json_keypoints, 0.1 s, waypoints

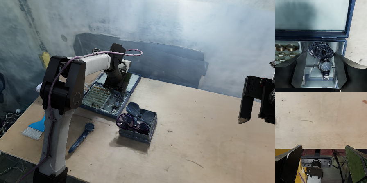R 278 -272 317, 48 2 -88, 2 -100 -2, 87. L 485 227 43, 39 -2 -92, -3 -100 1, 55. Camera -85 -79 717, 65 24 -72, 34 -94 0
{"right": {"points": [220.2, -274.6, 422.2, 277.1, -218.4, 318.0, 279.2, -325.4, 316.4]}, "left": {"points": [439.1, 229.6, 153.3, 484.2, 189.8, 42.9, 486.8, 264.3, 42.3]}}

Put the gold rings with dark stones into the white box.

{"right": {"points": [220.1, -274.6, 422.3, 276.9, -218.3, 318.1, 279.0, -325.3, 316.4]}, "left": {"points": [383.5, 273.7, 209.3, 431.0, 243.3, 99.8, 433.3, 298.8, 99.5]}}
